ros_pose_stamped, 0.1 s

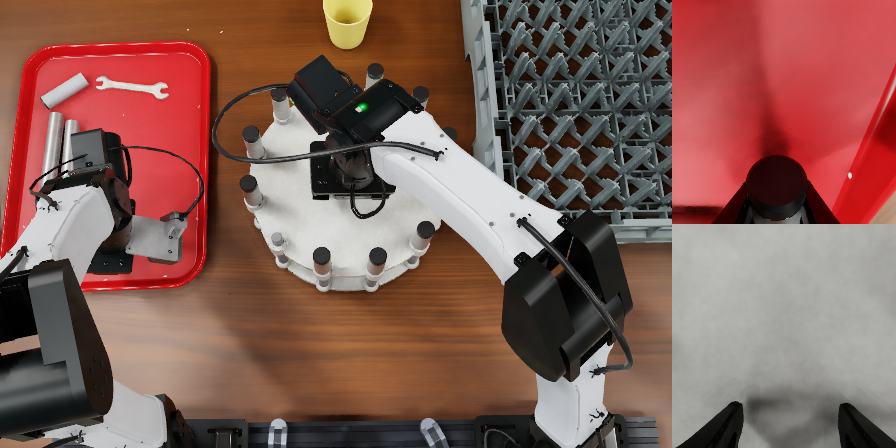R 333 18 119, 11 8 -99, 2 -100 -8, 48. L 270 359 32, 0 31 -95, -100 -2 -1, 22. Camera 27 36 915, 30 -1 -95, -1 -100 0
right_pose: {position: {x: 0.3325, y: 0.0176, z: 0.1185}, orientation: {x: -0.997, y: -0.009, z: -0.057, w: 0.041}}
right_gripper: {position: 0.0476}
left_pose: {position: {x: 0.2695, y: 0.3595, z: 0.0317}, orientation: {x: -0.707, y: 0.689, z: 0.109, w: 0.115}}
left_gripper: {position: 0.0217}

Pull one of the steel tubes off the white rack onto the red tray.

right_pose: {position: {x: 0.3243, y: 0.0079, z: 0.0913}, orientation: {x: -0.999, y: -0.007, z: -0.026, w: 0.018}}
left_pose: {position: {x: 0.2593, y: 0.3577, z: 0.0219}, orientation: {x: -0.706, y: 0.691, z: 0.118, w: 0.102}}
left_gripper: {position: 0.0099}
